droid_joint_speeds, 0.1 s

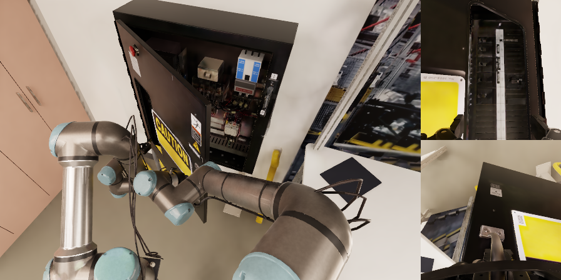R joints 141 -77 114 -132 -130 83, 362 106 44, 53 -36 -76, 56 83 -1, 20. L joints 99 -33 117 -252 -112 5, 646 418 -38, 96 -22 -18, 22 97 0, 87. Camera -122 9 868, 66 4 -75, 9 -100 3

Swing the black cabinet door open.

[0.03, 0.03, -0.04, 0.07, -0.04, 0.07, 1.00, 0.00, 0.00, 0.00, 0.00, 0.00, 0.00, 0.00]
